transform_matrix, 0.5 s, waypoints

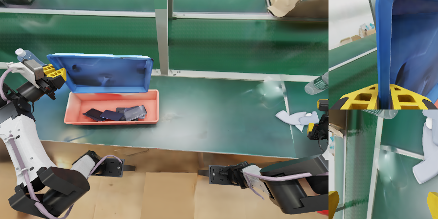R 244 -574 184, 77 -19 -60, -63 -14 -76, 93. L 297 369 333, 84 -53 -13, -55 -82 -15, 7. Camera 5 -7 800, 34 4 -94, 6 -100 -2
right matrix: -0.062 -0.631 0.773 0.244 -0.971 -0.140 -0.192 -0.574 0.229 -0.763 -0.604 0.184; gripper: 0.093
left matrix: 0.030 -0.547 0.837 0.297 -0.200 -0.824 -0.531 0.369 0.979 -0.152 -0.134 0.333; gripper: 0.007

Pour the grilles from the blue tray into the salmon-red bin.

right matrix: -0.062 -0.631 0.773 0.244 -0.972 -0.139 -0.190 -0.573 0.227 -0.763 -0.605 0.184; gripper: 0.094
left matrix: -0.096 -0.445 0.891 0.260 -0.438 -0.784 -0.439 0.333 0.894 -0.432 -0.119 0.362; gripper: 0.000
